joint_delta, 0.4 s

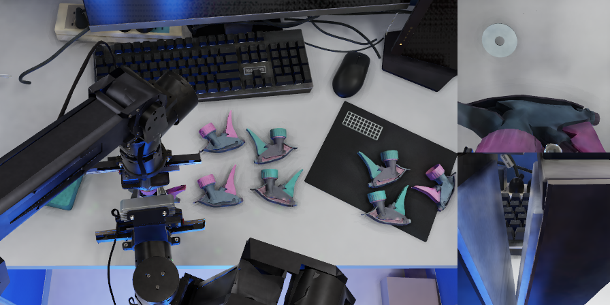R joints 69 125 51 78 62 -4, 302 55 98, 99 11 -2, 11 -99 3, 31. L joints -40 115 105 -77 -1 -46, 303 55 110, -1 0 -100, 10 -99 0, 0. Camera -8 -12 870, 43 -8 -90, -3 -100 7

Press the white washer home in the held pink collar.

R500500500510501500487 L500498495507501500500
